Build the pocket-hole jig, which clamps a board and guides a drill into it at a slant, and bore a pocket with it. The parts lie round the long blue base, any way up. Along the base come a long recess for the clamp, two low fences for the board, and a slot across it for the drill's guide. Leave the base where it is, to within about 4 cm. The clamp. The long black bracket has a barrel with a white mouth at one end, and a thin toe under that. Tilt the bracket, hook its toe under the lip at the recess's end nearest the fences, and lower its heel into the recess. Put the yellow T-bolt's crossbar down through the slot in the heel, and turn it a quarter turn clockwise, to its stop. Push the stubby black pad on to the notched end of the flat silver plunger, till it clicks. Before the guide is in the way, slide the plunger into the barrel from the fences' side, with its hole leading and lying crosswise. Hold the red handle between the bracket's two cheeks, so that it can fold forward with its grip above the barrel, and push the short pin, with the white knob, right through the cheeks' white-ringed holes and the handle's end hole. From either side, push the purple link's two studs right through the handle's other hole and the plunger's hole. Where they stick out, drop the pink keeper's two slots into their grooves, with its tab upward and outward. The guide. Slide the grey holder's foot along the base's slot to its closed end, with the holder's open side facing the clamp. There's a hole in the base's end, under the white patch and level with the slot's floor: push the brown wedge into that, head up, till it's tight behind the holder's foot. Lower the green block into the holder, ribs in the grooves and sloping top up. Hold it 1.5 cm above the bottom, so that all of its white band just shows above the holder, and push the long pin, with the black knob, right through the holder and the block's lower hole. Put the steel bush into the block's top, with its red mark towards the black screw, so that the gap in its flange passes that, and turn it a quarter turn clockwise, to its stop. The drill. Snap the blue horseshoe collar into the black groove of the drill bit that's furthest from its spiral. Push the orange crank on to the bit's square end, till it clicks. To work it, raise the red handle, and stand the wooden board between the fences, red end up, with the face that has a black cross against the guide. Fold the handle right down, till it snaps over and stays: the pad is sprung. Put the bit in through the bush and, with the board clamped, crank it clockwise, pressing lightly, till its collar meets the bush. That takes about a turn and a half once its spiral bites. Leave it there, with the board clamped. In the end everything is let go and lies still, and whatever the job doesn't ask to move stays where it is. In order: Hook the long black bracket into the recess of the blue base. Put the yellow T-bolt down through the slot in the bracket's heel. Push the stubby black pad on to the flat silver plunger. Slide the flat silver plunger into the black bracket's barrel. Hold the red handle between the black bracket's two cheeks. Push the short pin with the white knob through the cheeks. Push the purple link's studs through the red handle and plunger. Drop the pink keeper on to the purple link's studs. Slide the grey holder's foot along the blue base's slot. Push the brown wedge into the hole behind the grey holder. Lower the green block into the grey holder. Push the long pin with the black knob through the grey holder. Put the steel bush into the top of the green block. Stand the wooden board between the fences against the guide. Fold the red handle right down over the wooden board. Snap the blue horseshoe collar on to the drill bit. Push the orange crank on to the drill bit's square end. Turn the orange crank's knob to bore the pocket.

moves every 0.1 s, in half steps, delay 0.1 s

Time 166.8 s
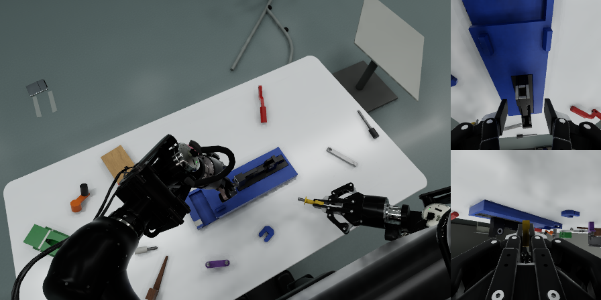C564 R559694310421554529526488596010e656620296 L500688325540588526463489592053e454601258

R510466529525478485490 L461496507512526523500e509464508
R509470528526476483490 L461498507510526522500e513464510
R507472527528476484490 L460500509512526523500
R507474527527476486490 L461502507512526523500
